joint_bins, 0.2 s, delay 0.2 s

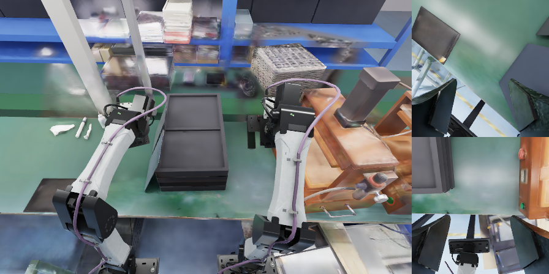R joints -12 86 115 -85 -5 -10, 292 -268 335, 56 -4 -83, -4 -100 2, 87. L joints -13 96 103 -71 -41 -29, 362 223 267, 47 56 -69, 51 -80 -30, 76. Camera -126 -49 865, 66 -3 -75, -4 -100 1

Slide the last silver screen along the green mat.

128 128 128 128 128 128 255 138 131 121 136 125 126 225
